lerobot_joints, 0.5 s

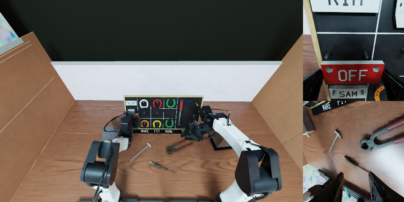R joints 8 97 75 -60 -38 18, 319 -111 168, 5 62 -79, -13 -78 -62, 34. L joints -6 101 44 36 -3 -2, 478 219 150, 94 -2 -35, -2 -100 0, 75. Camera -44 65 849, 69 3 -72, 2 -100 -2
{"right_j1.pos": 7.7, "right_j2.pos": 97.0, "right_j3.pos": 75.3, "right_j4.pos": -59.7, "right_j5.pos": -38.0, "right_j6.pos": 17.6, "right_grip.pos": 37, "left_j1.pos": -6.1, "left_j2.pos": 101.2, "left_j3.pos": 43.9, "left_j4.pos": 36.0, "left_j5.pos": -3.0, "left_j6.pos": -2.2, "left_grip.pos": 80}

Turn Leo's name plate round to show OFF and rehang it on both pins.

{"right_j1.pos": 8.1, "right_j2.pos": 96.4, "right_j3.pos": 76.1, "right_j4.pos": -60.3, "right_j5.pos": -36.3, "right_j6.pos": 17.1, "right_grip.pos": 36, "left_j1.pos": -5.2, "left_j2.pos": 101.3, "left_j3.pos": 44.4, "left_j4.pos": 35.9, "left_j5.pos": -3.0, "left_j6.pos": -2.4, "left_grip.pos": 38}
